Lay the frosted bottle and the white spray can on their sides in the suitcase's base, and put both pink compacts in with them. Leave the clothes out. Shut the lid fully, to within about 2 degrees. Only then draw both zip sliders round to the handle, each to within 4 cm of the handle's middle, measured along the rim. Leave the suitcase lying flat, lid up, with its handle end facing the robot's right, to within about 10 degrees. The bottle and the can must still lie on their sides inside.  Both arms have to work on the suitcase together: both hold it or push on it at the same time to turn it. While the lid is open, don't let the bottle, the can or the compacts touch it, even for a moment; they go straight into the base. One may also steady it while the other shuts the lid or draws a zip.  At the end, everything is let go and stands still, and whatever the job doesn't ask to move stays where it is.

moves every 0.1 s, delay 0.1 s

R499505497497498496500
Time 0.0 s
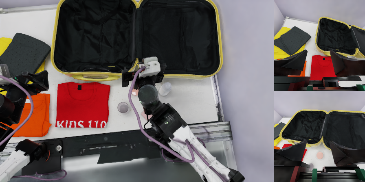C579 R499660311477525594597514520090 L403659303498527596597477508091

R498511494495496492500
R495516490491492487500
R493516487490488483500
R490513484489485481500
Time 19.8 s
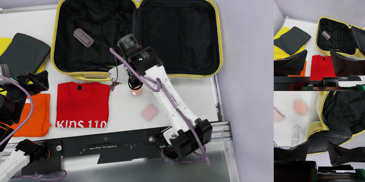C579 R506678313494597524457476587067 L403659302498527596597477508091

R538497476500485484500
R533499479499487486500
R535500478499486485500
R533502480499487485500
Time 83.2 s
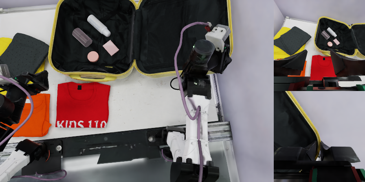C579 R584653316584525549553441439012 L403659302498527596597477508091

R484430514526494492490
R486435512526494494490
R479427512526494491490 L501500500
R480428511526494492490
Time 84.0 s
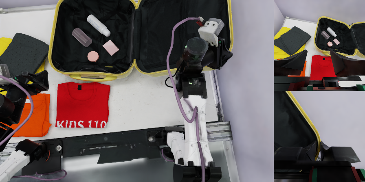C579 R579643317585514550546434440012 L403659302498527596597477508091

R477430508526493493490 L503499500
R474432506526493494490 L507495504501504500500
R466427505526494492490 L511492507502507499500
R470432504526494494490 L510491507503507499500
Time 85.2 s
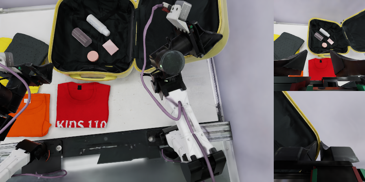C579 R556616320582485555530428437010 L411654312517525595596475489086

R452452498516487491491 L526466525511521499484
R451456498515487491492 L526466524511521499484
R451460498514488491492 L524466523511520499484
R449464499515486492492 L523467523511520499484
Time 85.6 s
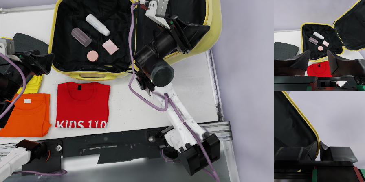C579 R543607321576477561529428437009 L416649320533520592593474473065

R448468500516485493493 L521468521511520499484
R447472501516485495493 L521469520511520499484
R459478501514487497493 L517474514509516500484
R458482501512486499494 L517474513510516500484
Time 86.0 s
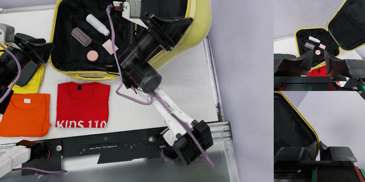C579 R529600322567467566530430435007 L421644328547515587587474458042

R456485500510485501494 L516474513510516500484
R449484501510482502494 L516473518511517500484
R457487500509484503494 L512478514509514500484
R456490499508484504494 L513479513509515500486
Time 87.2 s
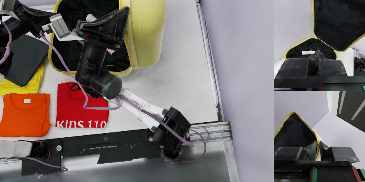C579 R488593324534452581542431441011 L432632346578499562561482423000

R457505495505487507490 L510485512509517500500
R460506495505488507490 L509487513509517499500
R464506495505489508490 L508488512508516499500
R467508495505490509490 L508489511507515499500
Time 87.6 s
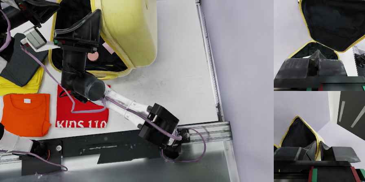C579 R470596323520448583541428445013 L435628352587494550549489413000

R468509495505490509490 L508490509506515500500
R472508494505490510490 L507490508506514500500
R477510494505491511523 L505492505505512500500
R482512494504492511523 L503495503503510500500
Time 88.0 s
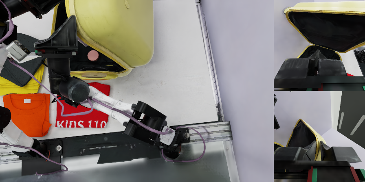C579 R453603323506446584537423448014 L438626357592490537537496407000

R486513495503493512521 L502497501501508500500
R491508494504494513500 L500496499500505500500
R494506494503494514500 L499498499499503500500
R496506495503495514500 L498499499
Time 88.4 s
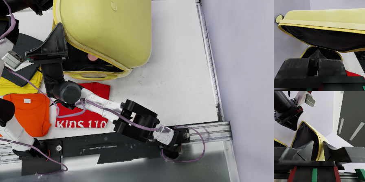C579 R442611323497447585534420451036 L440625358595489530530499405000

R500504495502495514500 L498499499
R504500496502496515500 L498499500
R509497497502497516500 L498500500
R511495498502497516500 L498500501
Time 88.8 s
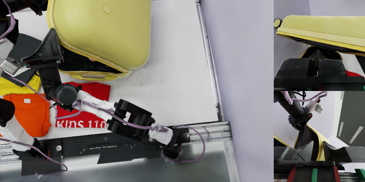C579 R435616322491447584531418451037 L440625357595489529530499404000

R512494498502498517500 L498502501
R512494498501498517500 L499503501
R512493498501498517500 L500503500
R513493498501498517500
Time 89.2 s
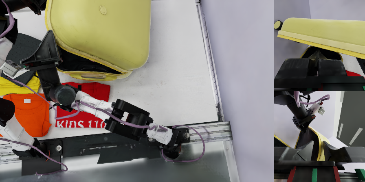C579 R432619322489447584530418452037 L439624357595489529529499404000

R516491498501498518500
R518488498501499518500
R520487499501499519500
R520486498502499519500
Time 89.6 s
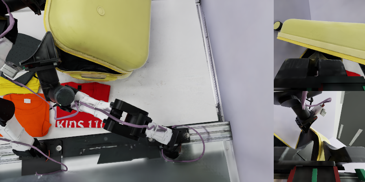C579 R431620321487447584529417452037 L439624357595489529529498404000

R520486498502499519500
R520486498502499519500
R520486498501499519500
R520486498502499517500
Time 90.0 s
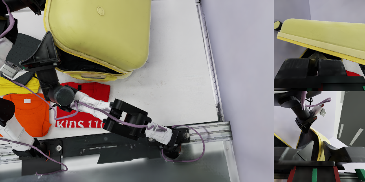C579 R431620321488447584532418452037 L439625357595489529529498404000

R520487498502500515500
R519489499502501512500
R518490499502502510500
R515491499501502507500
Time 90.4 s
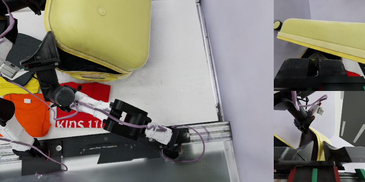C579 R432619321491445583540421453037 L439625357595489529529498404000

R513493500500502505500
R510495501500502503500
R508496501
R506496501
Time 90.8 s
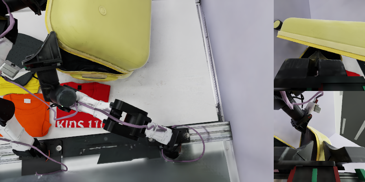C579 R434618321494445583543424452037 L439625358595489529529498404000

R505495501
R504496501
R504496501
R502497501
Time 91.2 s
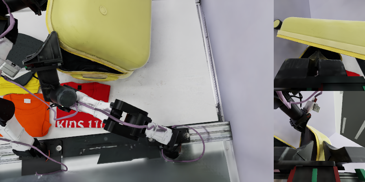C579 R435617321495445583544424452037 L439625358595489529529498404000

hold
R498500501
R497502501500500497500
R497501501
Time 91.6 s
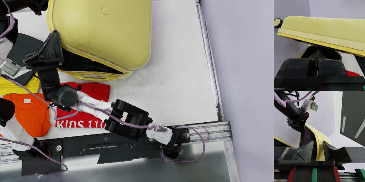C579 R436616321497445583545425452037 L439625358595489529529498404000

R497501501
R496502501
R496502501
R496502501
R496502501
R497506497498499498500 L505500502501502500500
R498510492496498498500 L510502503501504500500
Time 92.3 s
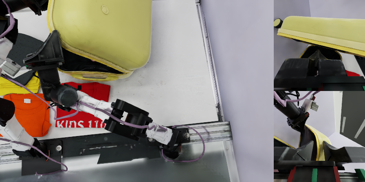C579 R436616321497445583544424451037 L439625358595489529529498404000

R498519481492496496500 L509502504501504500500
R498528470488493496500 L507502504501504500500
R495534462484490498500 L506501501500503500500
R490537458482487500500 L505498499501503500500
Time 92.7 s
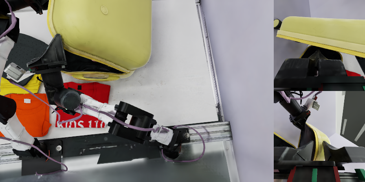C579 R438619318492449586540420456037 L439626359595489529529497404000

R483535460480484502500 L505497498501503500500
R477533462481481504500 L505496498501503500500
R471530465482478506500 L504497499
R466531465482475507500 L503500500
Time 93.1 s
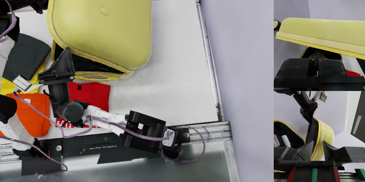C579 R442627311489467594548416476037 L440625359596489527527498404000

R462538471482475507500 L501503501
R459545476481474507500 L500503501
R457553484479475507500
R456559488478474506500
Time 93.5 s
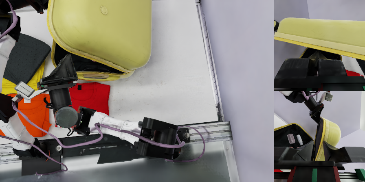C579 R439633307480480596561421497037 L441626359596489526526498403000

R456559492477474506500
R458559495476474506500
R461558498474476507500
R461556496473477507500
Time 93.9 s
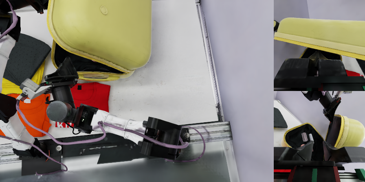C579 R433646310467497594566428520037 L441626359596489526526498403000

R460552493472478508500
R458548490472479509500
R458548489471480509500
R458553488470481507500
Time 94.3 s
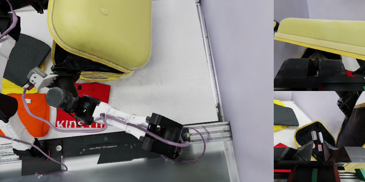C579 R430656314457514589569441542037 L441626359596489526526498403000

R458557486469481505500
R459557483469482504500
R459554481468482504500
R459551479468483504500
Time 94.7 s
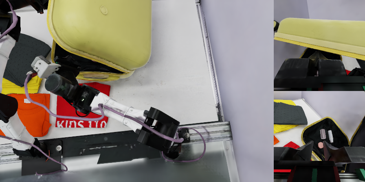C579 R425667318449531580569459560037 L441626359596489526526498403000

R457547481469483504500
R457543482471484504500
R462536479477486503500
R465532479481487502500
